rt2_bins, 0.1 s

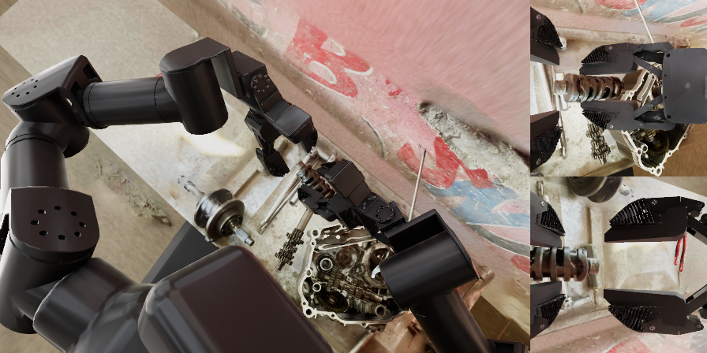R 340 20 179, 12 63 -76, 98 -18 0, 38. L 350 71 216, -11 -58 -81, -98 20 -1, 53. Camera 179 36 1007, 13 9 -99, 56 -83 0

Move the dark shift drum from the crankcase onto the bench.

0 128 128 128 128 128 128 255 127 124 123 128 128 128 88
